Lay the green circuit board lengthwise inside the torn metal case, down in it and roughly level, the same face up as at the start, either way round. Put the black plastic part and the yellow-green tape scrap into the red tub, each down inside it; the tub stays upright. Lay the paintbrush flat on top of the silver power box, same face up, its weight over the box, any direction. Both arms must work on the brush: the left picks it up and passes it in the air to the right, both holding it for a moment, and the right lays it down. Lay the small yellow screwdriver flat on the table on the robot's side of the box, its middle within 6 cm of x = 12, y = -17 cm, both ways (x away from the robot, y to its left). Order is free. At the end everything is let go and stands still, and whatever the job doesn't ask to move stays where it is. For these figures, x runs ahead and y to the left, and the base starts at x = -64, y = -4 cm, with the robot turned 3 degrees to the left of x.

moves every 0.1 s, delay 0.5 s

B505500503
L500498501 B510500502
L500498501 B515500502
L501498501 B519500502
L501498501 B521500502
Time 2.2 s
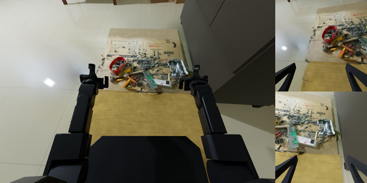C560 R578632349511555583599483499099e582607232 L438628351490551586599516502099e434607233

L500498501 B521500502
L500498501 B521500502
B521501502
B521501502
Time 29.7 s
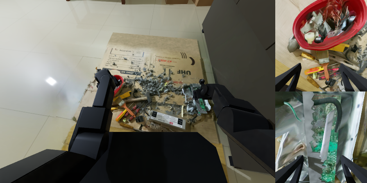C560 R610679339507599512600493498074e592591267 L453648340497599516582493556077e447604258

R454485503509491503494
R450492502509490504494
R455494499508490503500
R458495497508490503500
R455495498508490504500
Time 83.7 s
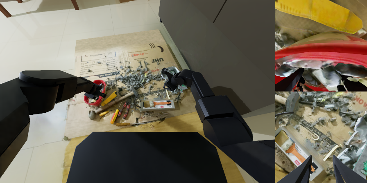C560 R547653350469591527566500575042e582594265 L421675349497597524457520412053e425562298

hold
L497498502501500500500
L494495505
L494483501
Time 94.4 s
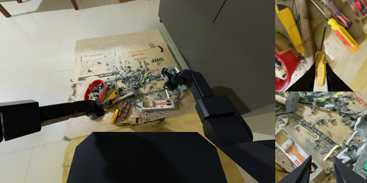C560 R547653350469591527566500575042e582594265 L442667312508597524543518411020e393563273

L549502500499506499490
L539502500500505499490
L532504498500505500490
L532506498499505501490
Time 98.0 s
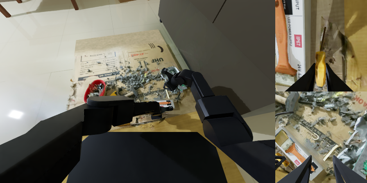C560 R547653350469591527566500575042e582594265 L531682312520596518510517402020e466583288

L507501495
L504500500
hold
L498502501
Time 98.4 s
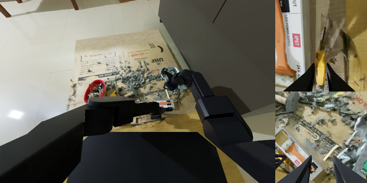C560 R547653350469591527566500575042e582594265 L530683312518596519507518402030e466584287

L496500504501499500500
L493499508
L492489507
L493480504501499500500
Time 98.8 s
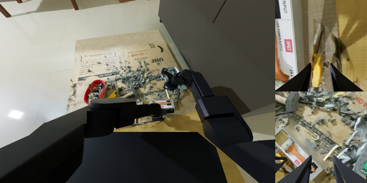C560 R547653350469591527566500575042e582594265 L533683309519597518507517402037e468584286

L494466509
L497458513
L507458511500501497500
L514463507500502497500
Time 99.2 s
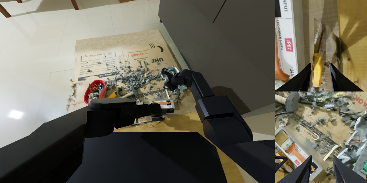C560 R547653350469591527566500575042e582594265 L532683309519597518507517402037e467584287

L510480502
L503492501
L498498502
L498498502
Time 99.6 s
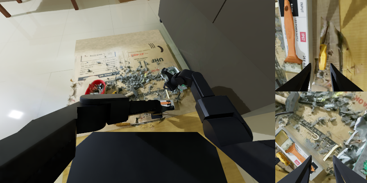C560 R547653350469591527566500575042e582594265 L530672311517597518507517402037e459582290

L498498502
L498498502
L497499503
L497500503
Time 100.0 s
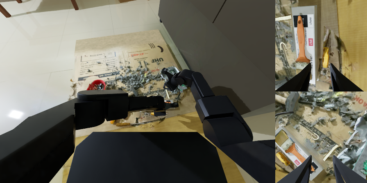C560 R547653350469591527566500575042e582594265 L534665312519597518506517402037e458579292

L498500502
hold
hold
hold
hold
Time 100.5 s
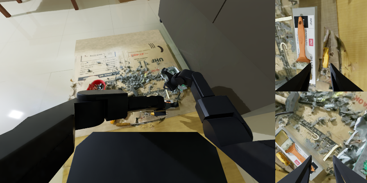C560 R547653350469591527566500575042e582594265 L534665312519596518506517402037e458579292

hold
hold
hold
hold
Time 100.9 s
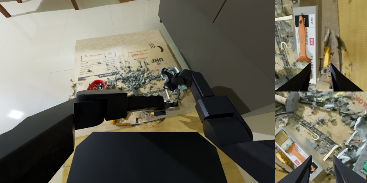C560 R547653350469591527566500575042e582594265 L534665312519596518506517402037e457579292

hold
hold
hold
hold
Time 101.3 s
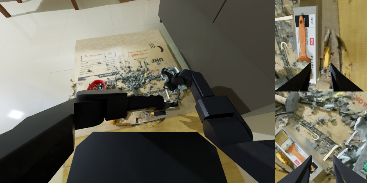C560 R547653350469591527566500575042e582594265 L534665313519596518506517402037e457579292

hold
hold
hold
hold
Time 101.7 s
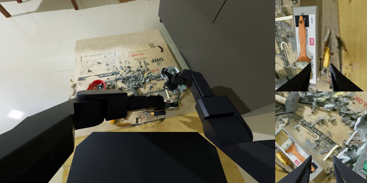C560 R547653350469591527566500575042e582594265 L534665313519596518506517402037e457579292

done
